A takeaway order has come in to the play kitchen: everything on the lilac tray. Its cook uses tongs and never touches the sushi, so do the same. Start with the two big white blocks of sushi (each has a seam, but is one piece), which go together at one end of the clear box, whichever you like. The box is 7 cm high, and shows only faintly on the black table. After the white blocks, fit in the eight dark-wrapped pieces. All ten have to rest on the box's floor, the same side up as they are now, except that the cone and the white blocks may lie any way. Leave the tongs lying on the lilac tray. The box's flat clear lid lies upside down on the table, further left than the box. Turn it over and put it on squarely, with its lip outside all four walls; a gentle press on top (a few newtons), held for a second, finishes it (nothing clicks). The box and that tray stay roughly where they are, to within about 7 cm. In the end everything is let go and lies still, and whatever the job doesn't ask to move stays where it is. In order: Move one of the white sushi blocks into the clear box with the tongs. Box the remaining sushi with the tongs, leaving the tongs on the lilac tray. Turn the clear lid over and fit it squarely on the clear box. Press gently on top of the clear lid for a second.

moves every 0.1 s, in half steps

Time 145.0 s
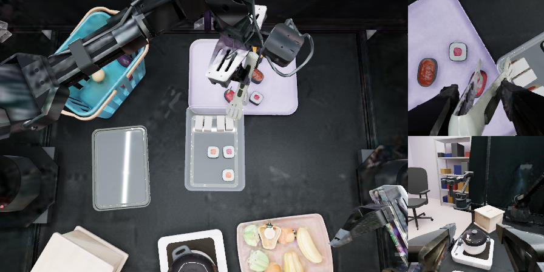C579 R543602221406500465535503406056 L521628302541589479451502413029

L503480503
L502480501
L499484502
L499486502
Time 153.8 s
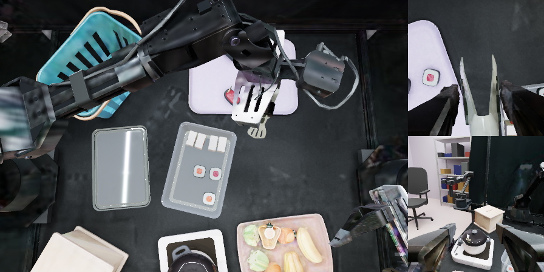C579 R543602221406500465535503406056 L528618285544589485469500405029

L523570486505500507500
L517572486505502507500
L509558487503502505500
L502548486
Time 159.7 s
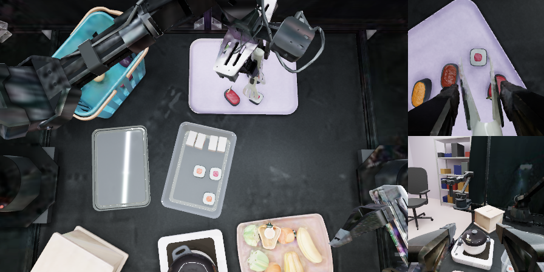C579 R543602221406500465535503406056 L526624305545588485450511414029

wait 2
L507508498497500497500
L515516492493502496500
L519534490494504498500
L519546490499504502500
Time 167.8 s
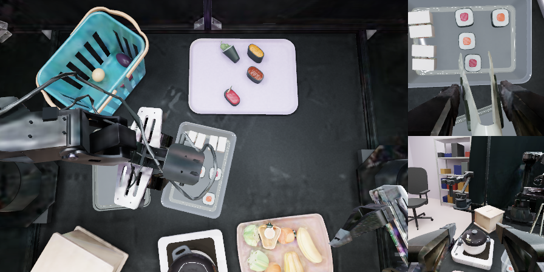C579 R543602221406500465535503406056 L483622257540591490477499403028

L530388545504512493500
L551424582507526492500
L567464617505532494500
L572484627505534497500
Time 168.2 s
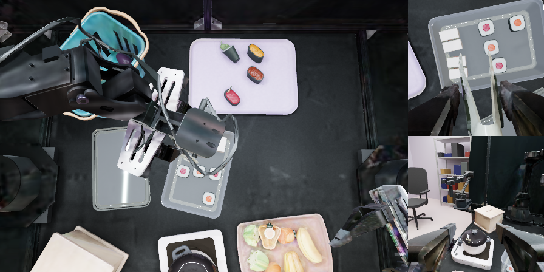C579 R543602221406500465535503406056 L491612270539591486459503409028

L574492625505536497500
L573492623505538497500
L567504617505536494500
L561514612504532493500
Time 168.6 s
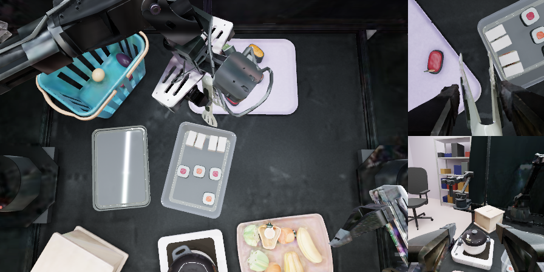C579 R543602221406500465535503406056 L503615290535591479438506422028

L552526601504528493500
L546532593504526493500
L533522571501520493500
L525510554501514493500
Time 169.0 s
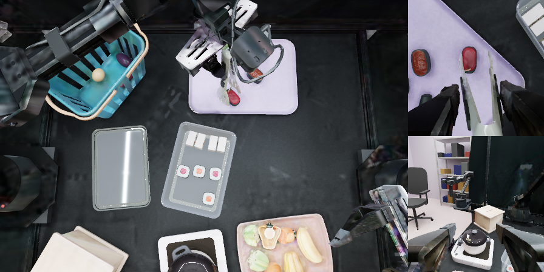C579 R543602221406500465535503406056 L511624304532591475427507432028

L513490530501506493500
L505480515502502494500
L500472506502500494500
L498472506502500494500
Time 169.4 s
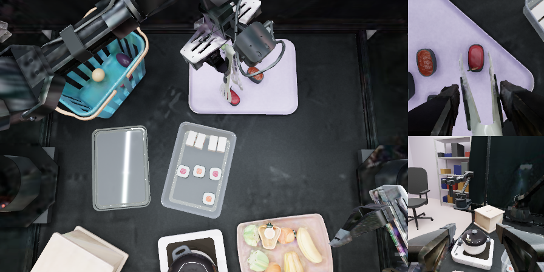C579 R543602221406500465535503406056 L512626306532591474425507434028

L499474507502500494500
L499474507502500494500
L498476506
L497482503
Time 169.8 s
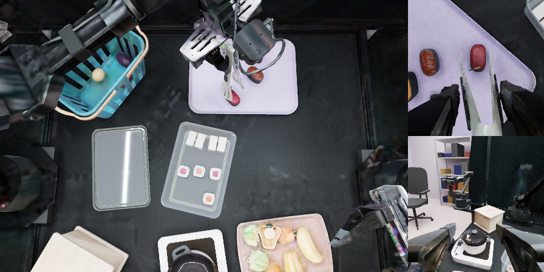C579 R543602221406500465535503406056 L512625307533591474425508434028

L497482503
L499484502
L499484502
L498490499
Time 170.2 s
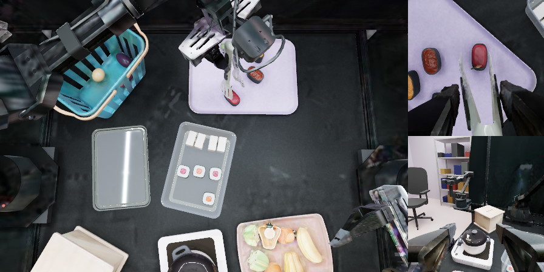C579 R543602221406500465535503406056 L512623307534591475425509434028

L500494500
hold
hold
hold
L506512490500504506500
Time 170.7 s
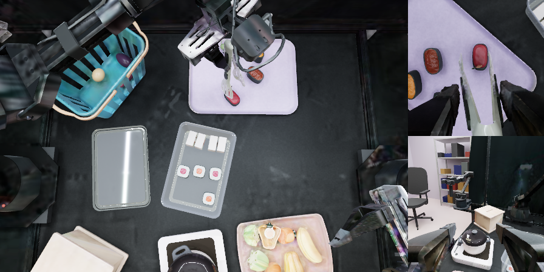C579 R543602221406500465535503406056 L512622307534591475425510434028

L513522479501508508500
L513546479499506510500
L513566479498504509500
L510566485498502506500
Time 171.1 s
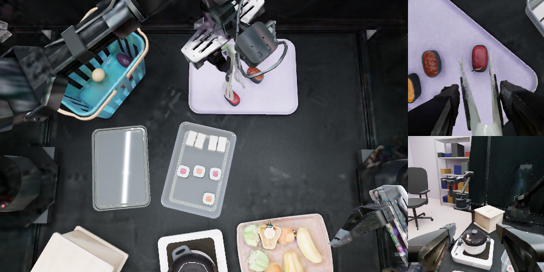C579 R543602221406500465535503406056 L513626306532591475424509436028

L504560490498502506500
L501540490
L499524489
L501514487
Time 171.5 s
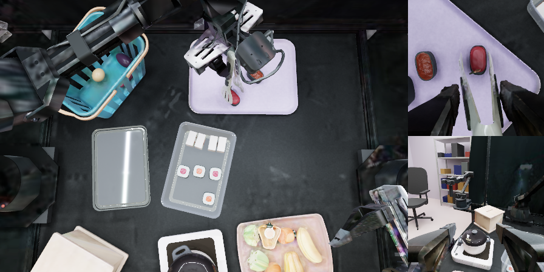C579 R543602221406500465535503406056 L513631306531592474424508436028

L501510487
L501508490
L501508487
L501508490
L502506491
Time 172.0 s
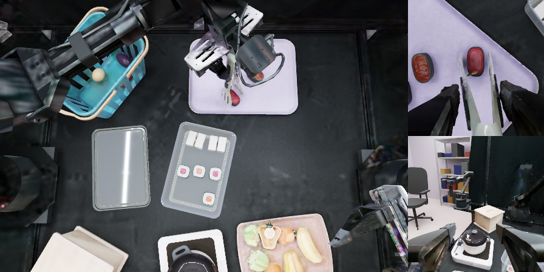C579 R543602221406500465535503406056 L513632305530592474423507436028

hold
hold
hold
hold
L500500500500500500471
